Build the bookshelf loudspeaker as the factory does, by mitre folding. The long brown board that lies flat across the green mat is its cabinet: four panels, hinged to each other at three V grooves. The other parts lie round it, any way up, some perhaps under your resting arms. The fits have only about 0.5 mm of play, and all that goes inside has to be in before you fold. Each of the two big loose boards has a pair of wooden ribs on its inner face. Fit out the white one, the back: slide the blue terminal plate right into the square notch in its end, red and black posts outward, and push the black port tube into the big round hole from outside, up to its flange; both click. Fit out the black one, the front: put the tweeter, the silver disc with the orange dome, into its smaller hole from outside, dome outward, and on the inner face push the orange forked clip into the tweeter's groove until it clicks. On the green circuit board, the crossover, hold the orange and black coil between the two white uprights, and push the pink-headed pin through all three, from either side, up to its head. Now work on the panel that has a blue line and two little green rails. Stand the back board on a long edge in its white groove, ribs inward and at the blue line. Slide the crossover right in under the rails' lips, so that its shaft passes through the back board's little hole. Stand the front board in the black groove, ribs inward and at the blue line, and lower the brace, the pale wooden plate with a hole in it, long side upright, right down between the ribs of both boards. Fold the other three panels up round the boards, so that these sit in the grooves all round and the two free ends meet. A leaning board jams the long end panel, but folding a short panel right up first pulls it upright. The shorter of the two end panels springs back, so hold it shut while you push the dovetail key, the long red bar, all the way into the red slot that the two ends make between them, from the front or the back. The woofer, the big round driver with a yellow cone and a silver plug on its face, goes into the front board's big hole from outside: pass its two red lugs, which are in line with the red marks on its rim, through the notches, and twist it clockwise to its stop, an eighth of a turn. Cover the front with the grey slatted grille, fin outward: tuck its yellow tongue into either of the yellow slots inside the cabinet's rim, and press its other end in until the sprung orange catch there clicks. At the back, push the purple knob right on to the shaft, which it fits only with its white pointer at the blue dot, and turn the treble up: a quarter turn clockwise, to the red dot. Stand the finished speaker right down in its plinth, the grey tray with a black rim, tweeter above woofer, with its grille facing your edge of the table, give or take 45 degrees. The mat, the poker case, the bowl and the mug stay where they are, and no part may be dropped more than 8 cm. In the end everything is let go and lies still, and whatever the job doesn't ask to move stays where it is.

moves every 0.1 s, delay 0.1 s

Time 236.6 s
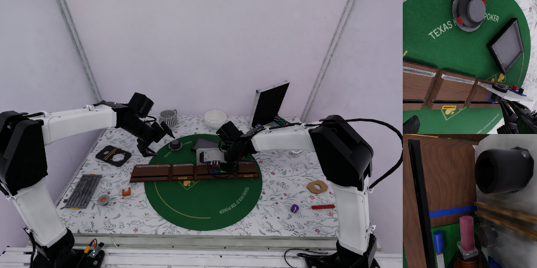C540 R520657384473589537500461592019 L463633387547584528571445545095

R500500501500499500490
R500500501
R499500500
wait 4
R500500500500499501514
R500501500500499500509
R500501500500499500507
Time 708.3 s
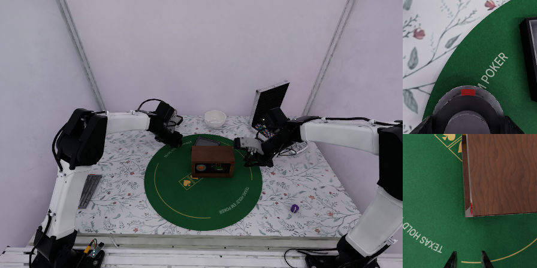C540 R539639370443580516507485599024 L467656416527586543588495454067

R482481480512513511500 L509472475498495479490
R476476485513515515500 L513473478499495476490
R479482487510513513500 L510478480499496479490
R474480485509513516500 L512473479498496477490
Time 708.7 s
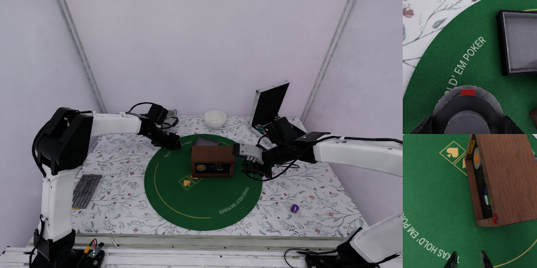C540 R534635358439573530519477595023 L467653405540583538588477458067

R471477489509514519500 L515468480499496475490
R474483490507512517500 L512471482499496478490
R470481488506512519500 L513471478498497477490
R467476491506513522500 L515469477498498475490
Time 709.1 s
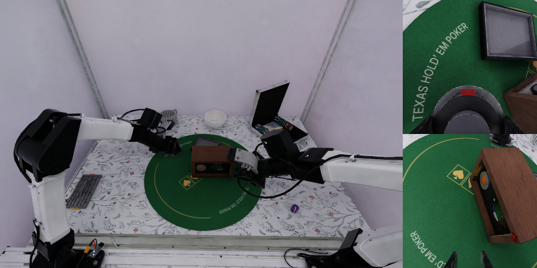C540 R527632354434565537528476593023 L469649398551578537585463462067

R472479492506511520500 L513473479498499478490
R469478490504511522500 L514472475496500476490
R467475492504512525500 L517469474495501475490
R471477493504510522500 L514473476496501478490
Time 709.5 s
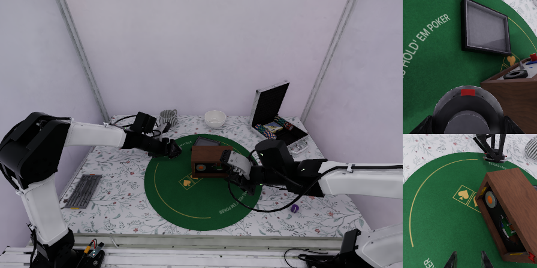C540 R518630349428555543538479590023 L471646391563570534577447466067

R467481491502509523500 L515471472494502477490
R466483493500510524500 L516469470494503476490
R472486495500509522500 L514473474495503479490
R468487495499508522500 L515471469493505478490
